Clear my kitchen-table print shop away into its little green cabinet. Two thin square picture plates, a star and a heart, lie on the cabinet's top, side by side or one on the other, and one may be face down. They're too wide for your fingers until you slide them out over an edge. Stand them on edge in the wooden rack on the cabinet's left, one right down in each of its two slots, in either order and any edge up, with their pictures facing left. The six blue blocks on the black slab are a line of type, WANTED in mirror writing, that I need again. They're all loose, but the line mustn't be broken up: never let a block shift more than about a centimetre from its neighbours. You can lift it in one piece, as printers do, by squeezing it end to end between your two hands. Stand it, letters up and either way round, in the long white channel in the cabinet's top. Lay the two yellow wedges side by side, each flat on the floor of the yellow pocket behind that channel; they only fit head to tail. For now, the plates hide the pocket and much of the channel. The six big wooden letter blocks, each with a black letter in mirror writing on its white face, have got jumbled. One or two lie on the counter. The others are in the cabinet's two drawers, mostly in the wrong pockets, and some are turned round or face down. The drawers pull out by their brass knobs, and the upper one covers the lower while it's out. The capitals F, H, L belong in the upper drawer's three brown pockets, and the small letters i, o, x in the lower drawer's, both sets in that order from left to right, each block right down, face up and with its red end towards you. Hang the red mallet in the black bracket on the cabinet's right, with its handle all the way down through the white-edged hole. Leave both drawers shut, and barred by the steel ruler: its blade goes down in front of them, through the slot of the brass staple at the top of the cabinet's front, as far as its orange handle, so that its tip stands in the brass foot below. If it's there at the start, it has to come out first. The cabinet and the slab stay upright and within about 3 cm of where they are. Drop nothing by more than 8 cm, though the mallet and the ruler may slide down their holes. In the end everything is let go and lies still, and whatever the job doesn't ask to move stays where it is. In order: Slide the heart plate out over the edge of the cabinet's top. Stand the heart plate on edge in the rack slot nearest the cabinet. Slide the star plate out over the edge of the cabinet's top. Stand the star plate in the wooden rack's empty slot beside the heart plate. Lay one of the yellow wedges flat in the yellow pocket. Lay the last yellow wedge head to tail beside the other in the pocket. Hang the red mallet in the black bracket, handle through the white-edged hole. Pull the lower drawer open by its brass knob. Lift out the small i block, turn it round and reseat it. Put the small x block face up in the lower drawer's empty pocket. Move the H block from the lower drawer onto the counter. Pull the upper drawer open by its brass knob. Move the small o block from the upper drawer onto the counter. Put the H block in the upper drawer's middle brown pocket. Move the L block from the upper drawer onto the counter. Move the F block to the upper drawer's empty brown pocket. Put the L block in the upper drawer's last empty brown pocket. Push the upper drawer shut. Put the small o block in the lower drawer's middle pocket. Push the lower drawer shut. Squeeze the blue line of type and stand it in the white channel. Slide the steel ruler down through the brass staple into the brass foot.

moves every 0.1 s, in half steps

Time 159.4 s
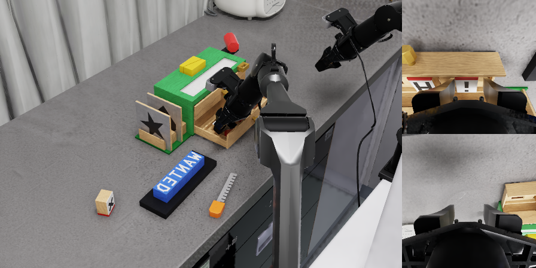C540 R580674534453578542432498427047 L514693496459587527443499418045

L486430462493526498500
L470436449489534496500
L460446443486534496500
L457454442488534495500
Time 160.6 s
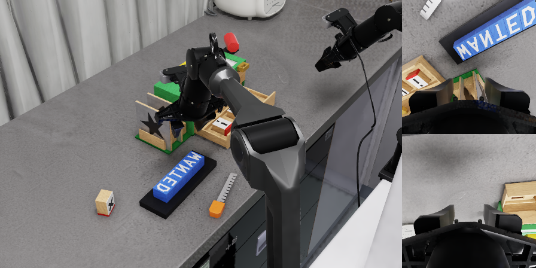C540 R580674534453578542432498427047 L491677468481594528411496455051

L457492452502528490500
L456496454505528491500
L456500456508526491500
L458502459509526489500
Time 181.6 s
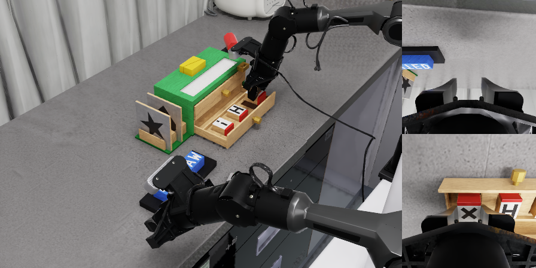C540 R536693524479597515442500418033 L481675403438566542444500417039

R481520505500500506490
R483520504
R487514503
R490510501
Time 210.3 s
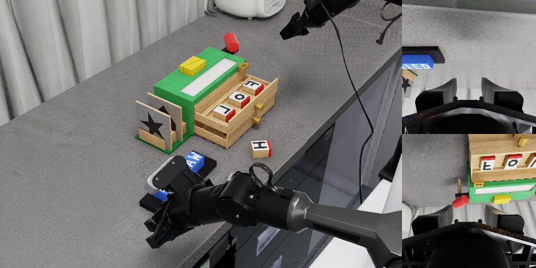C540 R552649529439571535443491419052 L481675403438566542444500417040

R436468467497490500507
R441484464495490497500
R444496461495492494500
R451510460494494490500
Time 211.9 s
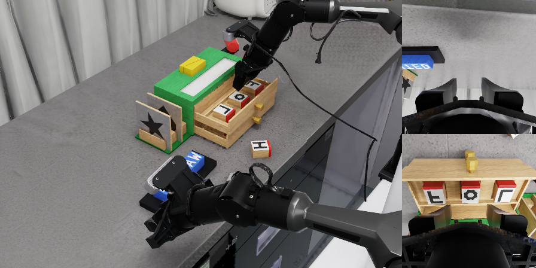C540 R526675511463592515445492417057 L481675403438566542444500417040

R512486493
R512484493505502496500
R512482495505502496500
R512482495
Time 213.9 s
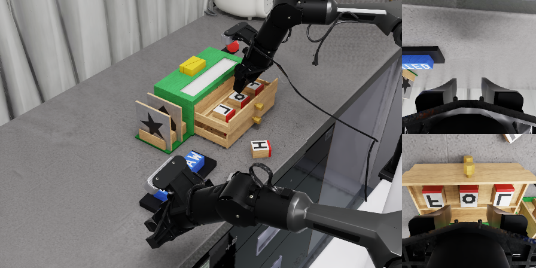C540 R526676509468593516443495418057 L481675403438566542444500417040

R493534501498500491500
R493538501498500491500
R493534501496502493500
R493534501496502493500
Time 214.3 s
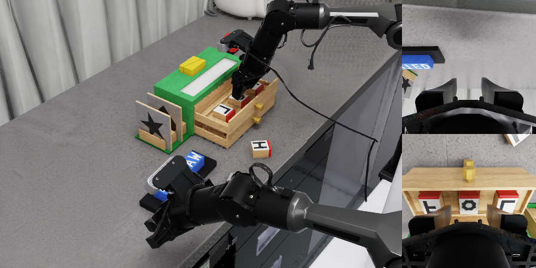C540 R526681509472595516443497418057 L481675403438566542444500417040

R493526501498500494500
R494522502
R494520502499500496500
R494522502
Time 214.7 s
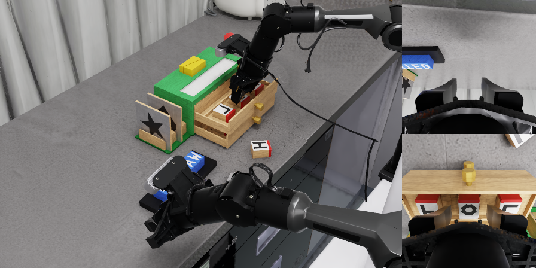C540 R525684510474595515443498418057 L481675403438566542444500417040

R494524502498502494500
R494524502
R494518502
R496512501
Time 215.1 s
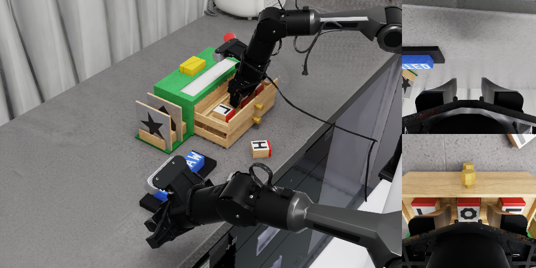C540 R525686510476596515443498418057 L481675403438566542444500417040

R498508501
R498506501
R497506500
R498506501
R498506501
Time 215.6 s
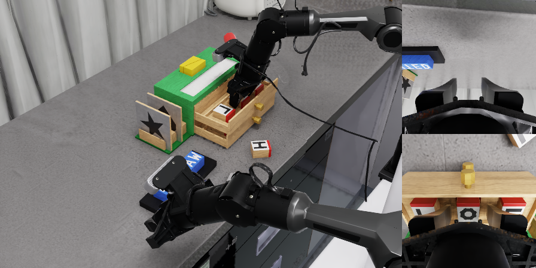C540 R525687510476596515442498418057 L481675403438566542444500417040

R498504501
hold
hold
hold
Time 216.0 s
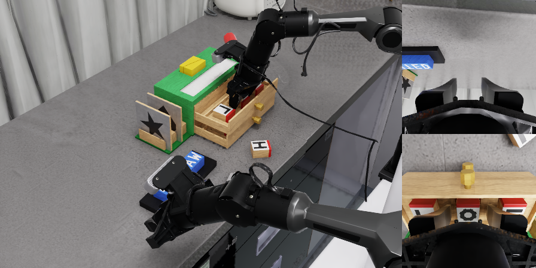C540 R524687510477596515442498418057 L481675403438566542444500417040

hold
R500500500500500500460
R500500500500500500460
R500500500500500500460
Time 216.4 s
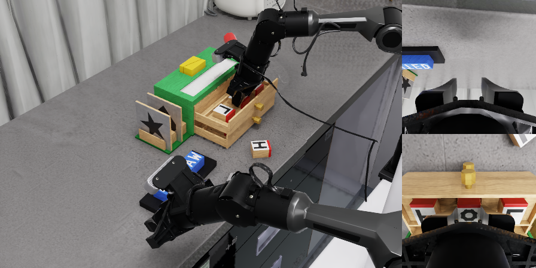C540 R525687510477596515442499418033 L481675403438566542444500417040

R499500498500500500468
R499500498500500500468
R499500498500500500468
R499476498501498507490
R497452500502498514490
R501436502503502519490
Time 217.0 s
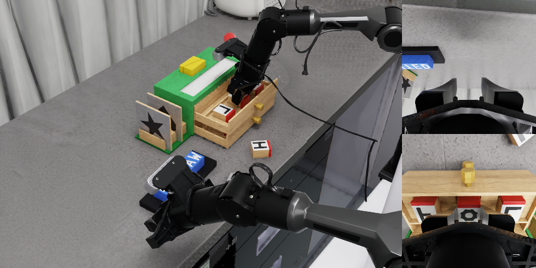C540 R524685510474595515442497418033 L481675403438566542444500417040

R504428502504504520490
R508422504504508523490
R511420504503510526490
R514416507503512529490
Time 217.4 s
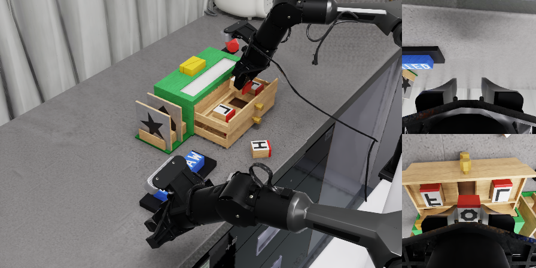C540 R525673509464592517440491420033 L481675403438566542444500417040

R516416507504514530490
R518418509505514527490
R519418510505514527490
R519420510503514529490
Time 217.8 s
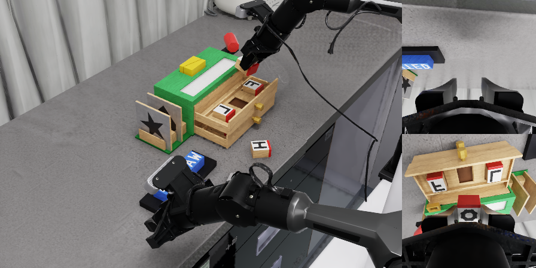C540 R528659510452585521436483426033 L481675403438566542444500417040

R522420510504514530490
R527426511503514529490
R533432511503514529490
R546458511501514520490
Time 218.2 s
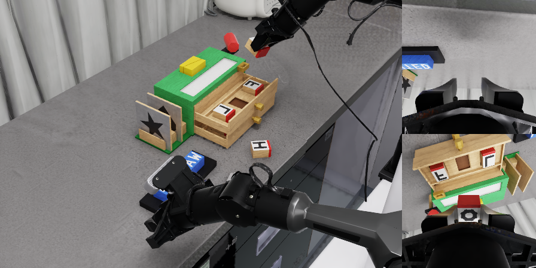C540 R533649510444579525433474430033 L481675403438566542444500417040

R554484512499516514490
R551522514498516504490
R544550515496516495490
R534568513495514491490
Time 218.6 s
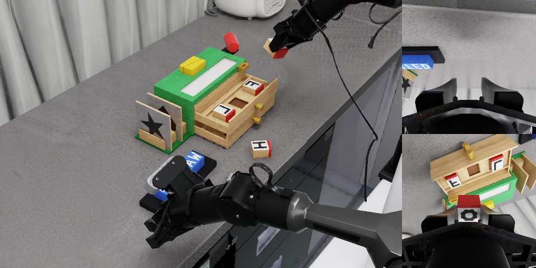C540 R546651510445579528427471438033 L481675403438566542444500417040

R529576512495514488490
R523578512494514487490
R520580512494514484490
R520582512496512483490
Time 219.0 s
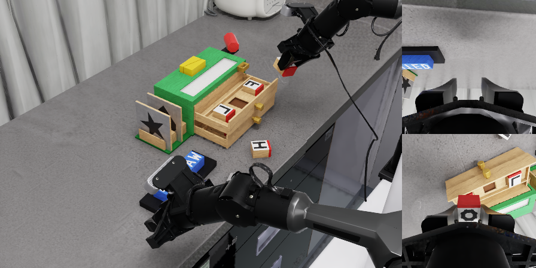C540 R552664510455585527420475446033 L481675403438566542444500417040

R522582510496512483490
R521584509495512481490
R521584509493512480490
R519588507495512478490
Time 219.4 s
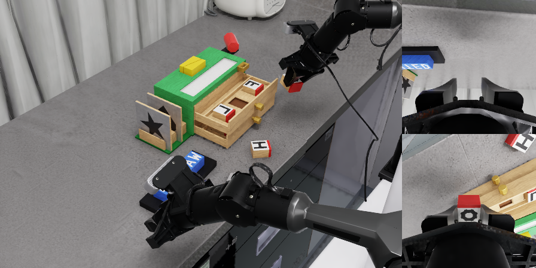C540 R557675509465590526414480452033 L481675403438566542444500417040

R519592507495512475490
R512570508497510481490
R509562508497508481490
R511560507497506481490
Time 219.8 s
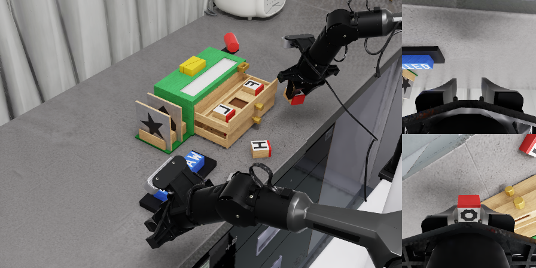C540 R559684509474593525410486459033 L481675403438566542444500417040

R512562505499504480490
R511554507500504482490
R509548505500502484490
R509544505500502484490
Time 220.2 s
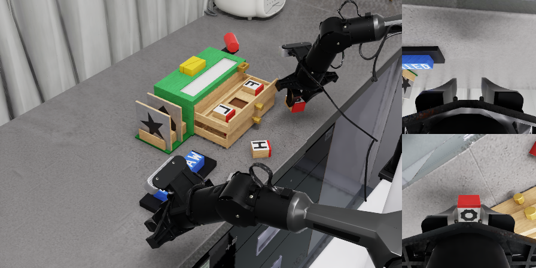C540 R561689510479595525408490462033 L481675403438566542444500417040

R511542504500502484490
R511540504500502484490
R511538504501502486490
R511538504501500486490
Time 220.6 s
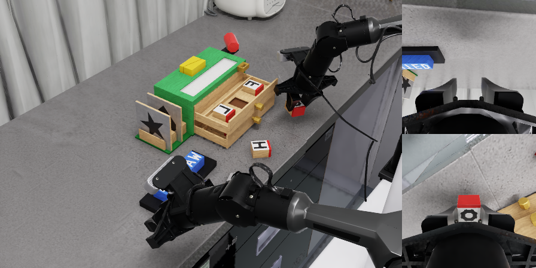C540 R561693510482595524407492464033 L481675403438566542444500417040

R513540503500500484490
R513534503501500486490
R513528503501500489490
R511522504501498489490
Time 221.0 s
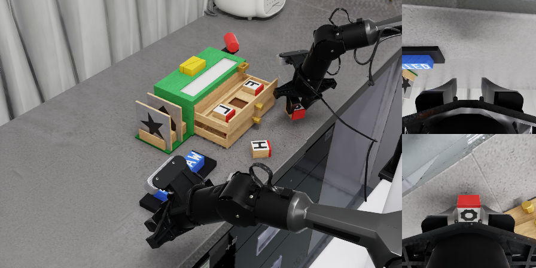C540 R561694509484596524407494464033 L481675403438566542444500417040

R511522504501498489490
R511520504501498489490
R511520504501498489490
R511516504501498492490
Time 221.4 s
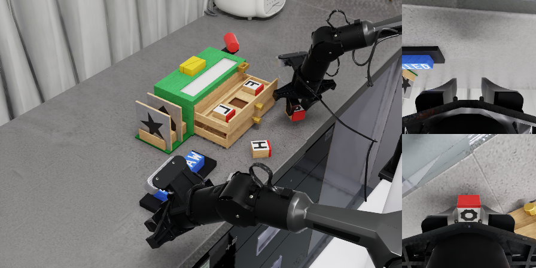C540 R562696510486596524407496464033 L481675403438566542444500417040

R510510502502498493490
R507506502
R504504502
R504502499
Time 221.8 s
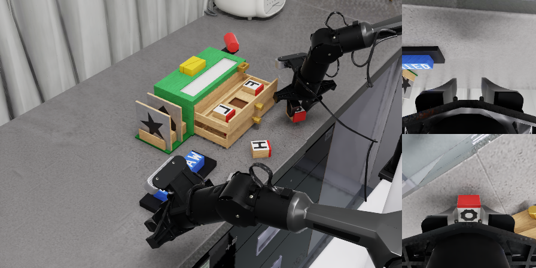C540 R562697510488596525407498464033 L481675403438566542444500417040

hold
hold
hold
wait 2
R500508500
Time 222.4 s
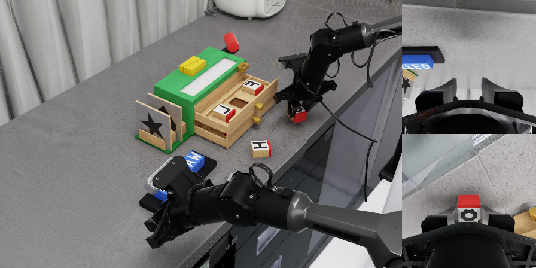C540 R563697510489596524407498463033 L481675403438566542444500417040

R499516498
R499522498
R495526497
R493518498
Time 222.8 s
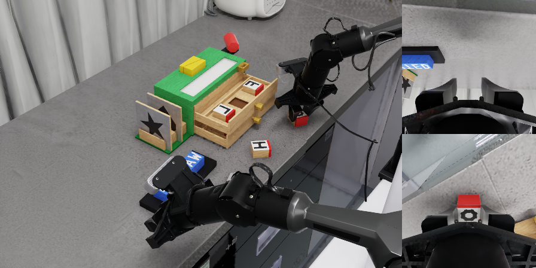C540 R564700510490596525407500463033 L481675403438566542444500417040

R492510499
R493508501498500504515
R493508501498500501515
R494508500498500501512
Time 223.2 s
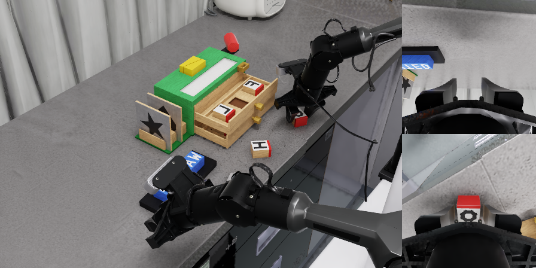C540 R563701510489596525407499463046 L481675403438566542444500417040

R494504500
R496500501
hold
hold
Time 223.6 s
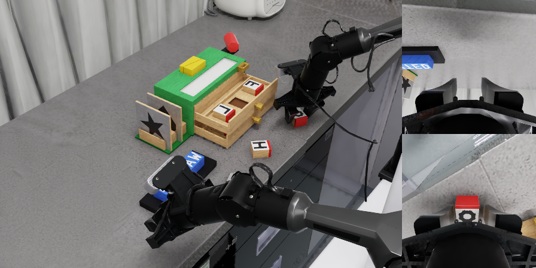C540 R563701510489596525407499463047 L481675403438566542444500417040

R500482497
R502466496
R503450495
R505440493
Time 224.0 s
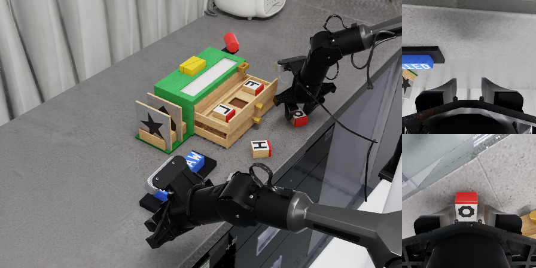C540 R563697509489596524407498463047 L481675403438566542444500417040

R492450481502486506500
R479464468505470509500
R471470459506458510500
R464470457507454512500
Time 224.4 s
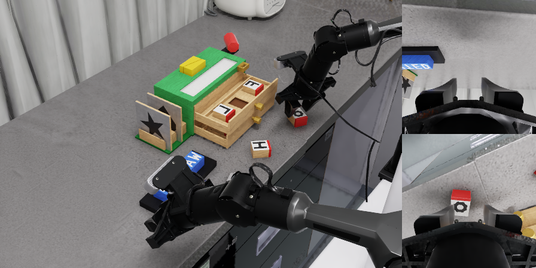C540 R560693505483596524414497449047 L481675403438566542444500417040

R464468457507452512500
R465464459506454513500
R464462457507454515500
R463458456506454516500
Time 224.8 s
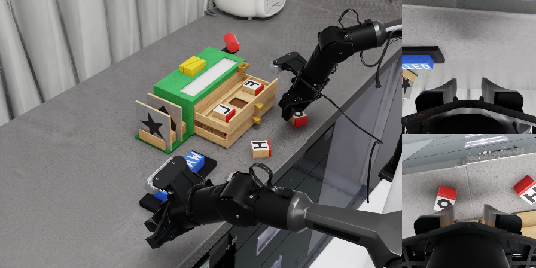C540 R556690499474594521429496429047 L481675403438566542444500417040

R460458455506452516510
R459458454505452519510
R456460454505452519505
R455462452505452519500
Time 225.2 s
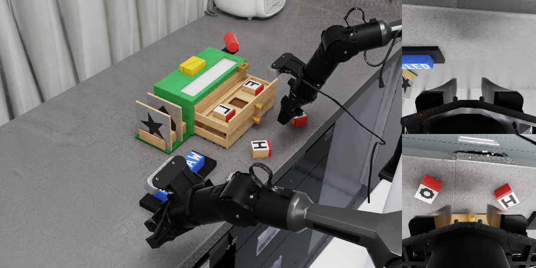C540 R551686493465592515450496413056 L481675403438566542444500417040

R452470452504454520500
R450476450504454520500
R452486452504454520500
R454494455504452517500
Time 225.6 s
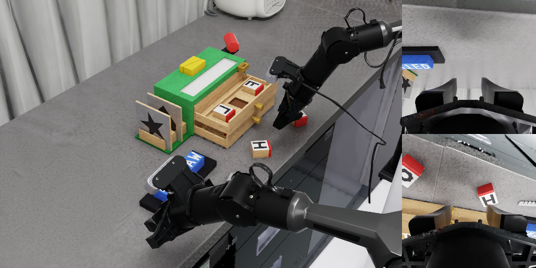C540 R545685487456590507475496403056 L481675403438566542444500417040

R458506459504456515500
R463510466503462513500
R467508470503468513500
R475500479500480513500
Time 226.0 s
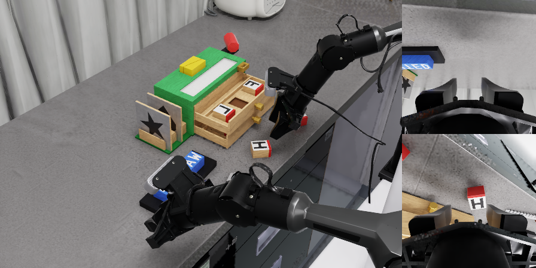C540 R542689482454589500496498400056 L481675403438566542444500417040

R476496484499484511500
R476496484499486511500
R476498484499486511500
R477500485499486511500
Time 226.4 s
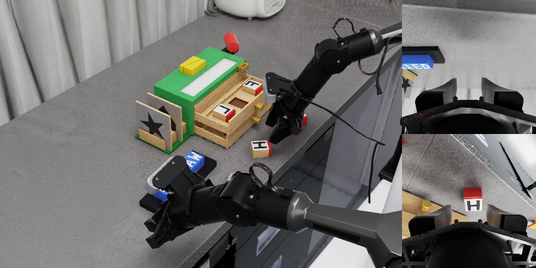C540 R540691481453588497505500400056 L481675403438566542444500417040

R476500487499484511500
R477496488496488511500
R479490491496494511500
R482486494496500511500
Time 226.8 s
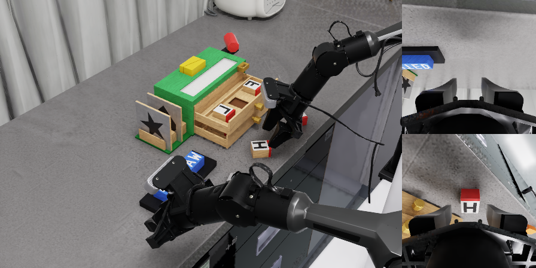C540 R539693480453588494513501401056 L481675403438566542444500417040

R483484496495502509500
R485484494495502509500
R485484494495504509500
R486484496496504508500
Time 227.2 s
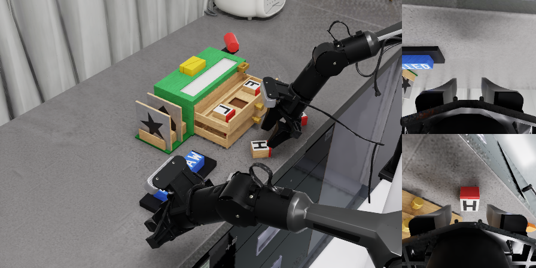C540 R538692479451587494513500401056 L481675403438566542444500417040

R490488498498502507500
R495490497
R496492498
R499494498
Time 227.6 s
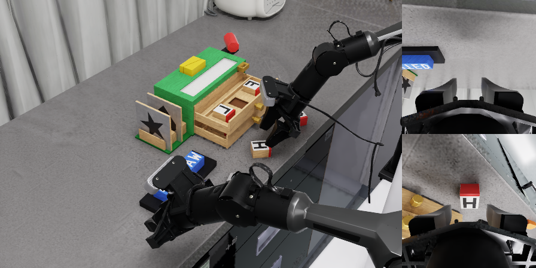C540 R537692479450586493512500401056 L481675403438566542444500417040

R499494498
R499494498
hold
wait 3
R493514498
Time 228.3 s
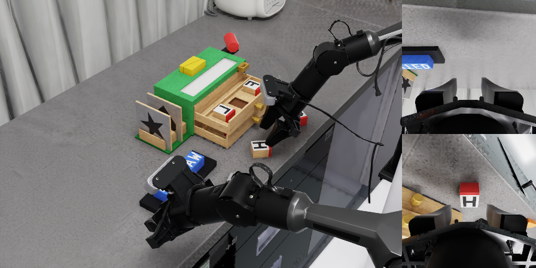C540 R537691479449586493512500401056 L481675403438566542444500417040

R487526497
R485534497
R492534496
R497534497
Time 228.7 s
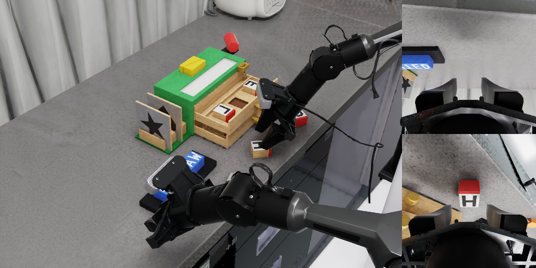C540 R534693479447585493512500401056 L481675403438566542444500417040

R499532498
R500532500
R500532500
R500532500
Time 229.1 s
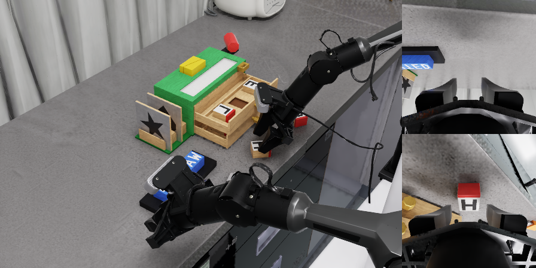C540 R533696478447585493511499401056 L481675403438566542444500417040

R500532500
R502528499
R504522499
R506516500
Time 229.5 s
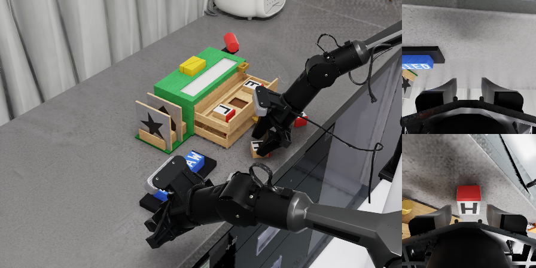C540 R533698478447585493511499401056 L481675403438566542444500417040

R507516499
R507516499
R506512500
R503508500
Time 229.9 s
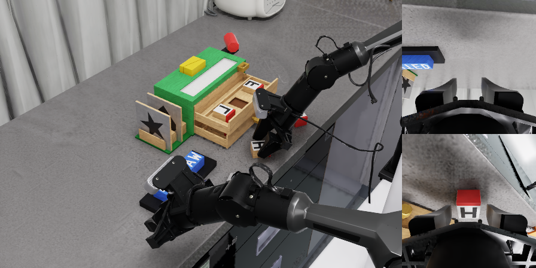C540 R533699478449586493512499401056 L481675403438566542444500417040

hold
hold
hold
hold
R500500500500498500460
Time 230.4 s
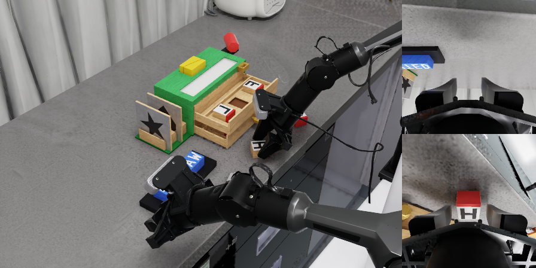C540 R534700478449586493512499401049 L481675403438566542444500417040

R500500500500498500460
R500500500500500500460
R501500502499500498468
R501500502499502498468
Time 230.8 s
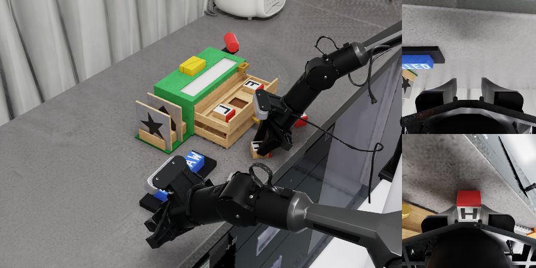C540 R533700478449586493513500401033 L481675403438566542444500417040

R501500502499500498468
R501474502
R501450502
R497426505501504507490
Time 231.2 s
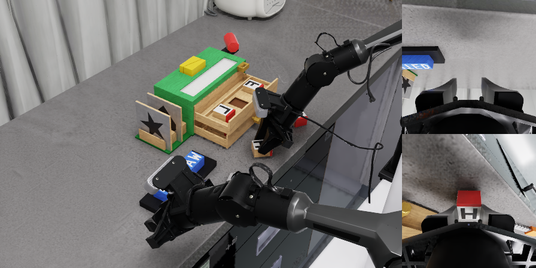C540 R534698478451587492514498401033 L481675403438566542444500417040

R491408511501510517490
R487402516500512521490
R487402516499512524490
R486402517499512524490
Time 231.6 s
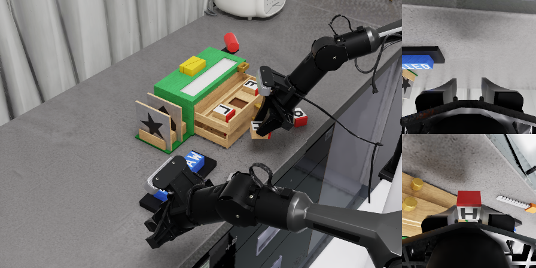C540 R532684479442581494507498400033 L481675403438566542444500417040

R484402518499512524490
R485400520499514524490
R484400521499514524490
R485398523499516524490
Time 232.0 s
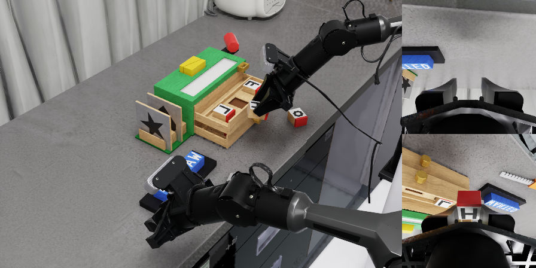C540 R530671482434575498500498400033 L481675403438566542445500417040

R484398524501516526490
R483396527499516527490
R482396528499516527490
R483396533498516525490
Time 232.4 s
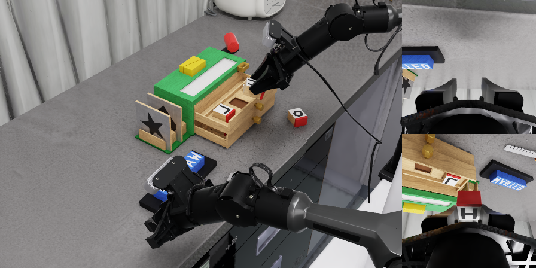C540 R527658485427568503492495400033 L481675403438566542445500417040

R483396535498518525490
R480406548499522524490
R476414559500524521490
R477450566499526511490
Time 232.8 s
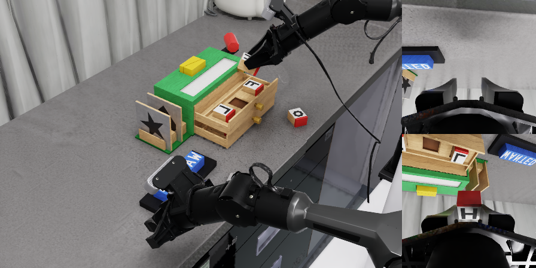C540 R525646492422562510480491402033 L481675403438566542445500417040

R477484569500526503490
R480520561498524494490
R484538555498524488490
R487546547497522487490
